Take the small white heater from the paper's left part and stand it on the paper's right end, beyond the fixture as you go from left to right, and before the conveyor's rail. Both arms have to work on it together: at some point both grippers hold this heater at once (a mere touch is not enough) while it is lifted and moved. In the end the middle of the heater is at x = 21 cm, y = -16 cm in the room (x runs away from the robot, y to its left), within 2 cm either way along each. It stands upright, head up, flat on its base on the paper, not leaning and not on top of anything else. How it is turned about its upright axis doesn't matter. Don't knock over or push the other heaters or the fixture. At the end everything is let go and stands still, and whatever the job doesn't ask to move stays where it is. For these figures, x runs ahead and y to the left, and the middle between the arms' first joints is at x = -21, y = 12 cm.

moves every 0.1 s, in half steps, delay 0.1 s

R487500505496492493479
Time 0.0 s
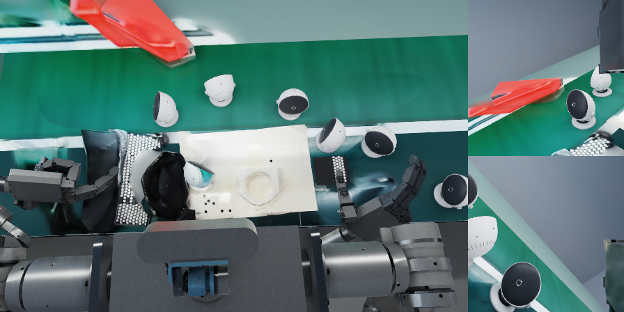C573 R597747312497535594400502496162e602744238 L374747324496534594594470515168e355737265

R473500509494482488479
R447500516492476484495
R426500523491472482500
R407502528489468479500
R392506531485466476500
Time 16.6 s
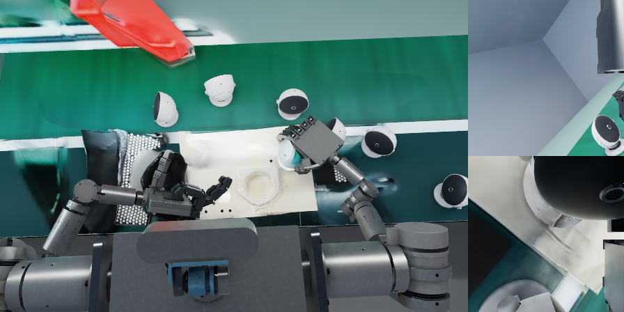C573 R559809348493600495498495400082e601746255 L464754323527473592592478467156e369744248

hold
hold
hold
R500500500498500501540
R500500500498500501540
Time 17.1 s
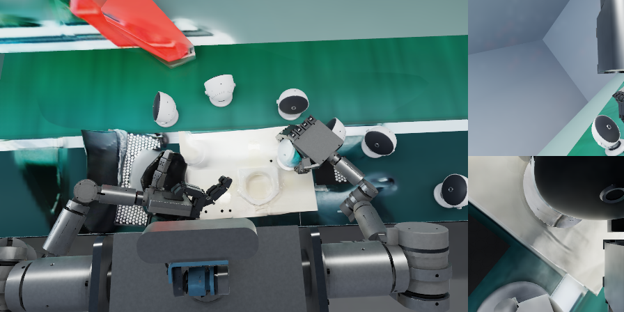C573 R559809348492600495498495400095e600746256 L464754323527473592592478467156e369744248

R500500500500500500535
R500500500500500500523
R500500500500500500506
hold
hold
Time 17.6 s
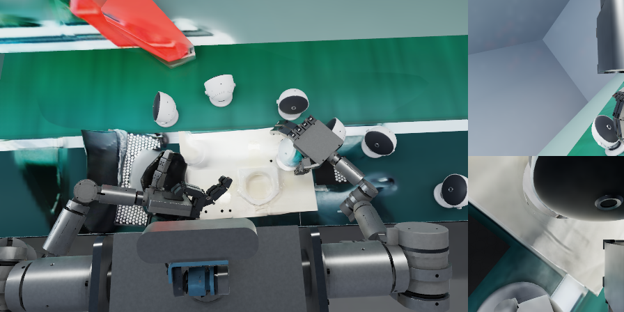C573 R559809348492600495498495400143e601746255 L464754323527473592592478467156e369744248

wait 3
R500480500
R502462499
R504426498
R504396495
R509388491
R513392486
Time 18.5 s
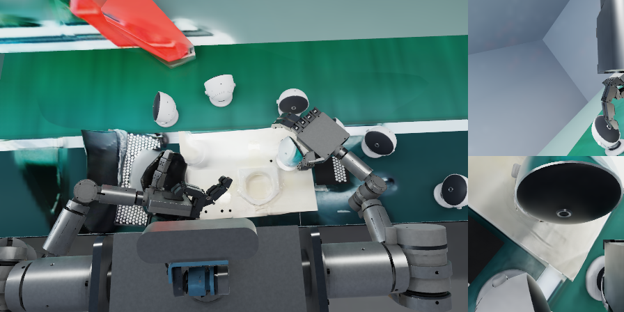C573 R559787348491599494497494400143e607745249 L464754323527473592592478467156e369744248

R513424486
R511454487
R507480492
R504496498
hold
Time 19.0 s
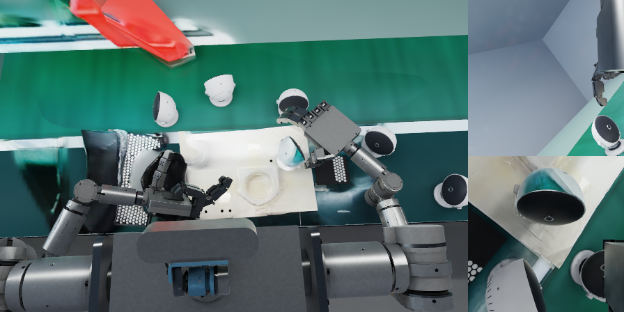C573 R561775345492600495498495400143e615743245 L464754323527473592592478467156e369744248

hold
hold
hold
hold
hold
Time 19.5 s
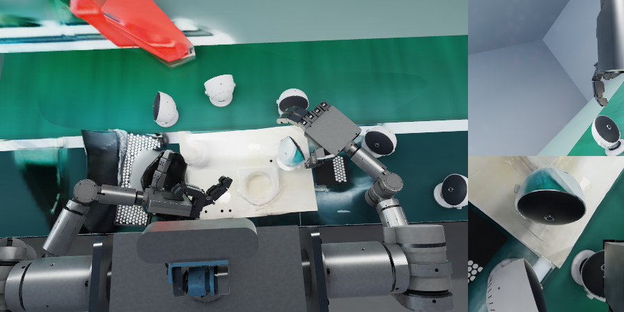C573 R561775345492600495498495400143e615743245 L464754323527473592592478467156e369744248

hold
hold
hold
hold
hold
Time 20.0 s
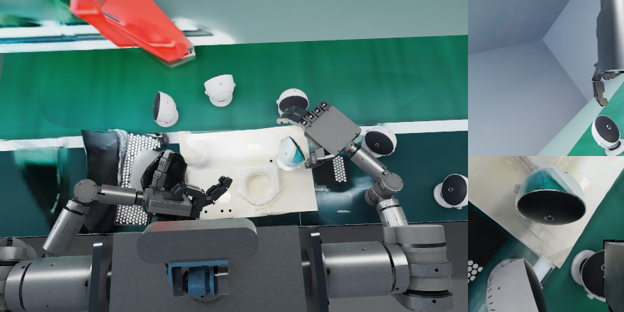C573 R561775345492600495498495400143e615743245 L464754323527473592592478467156e369744248

hold
hold
hold
hold
hold
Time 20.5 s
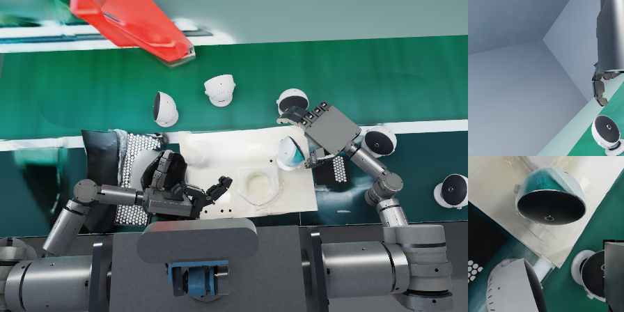C573 R561775345492600495498495400143e615743245 L464754323527473592592478467156e369744248

done
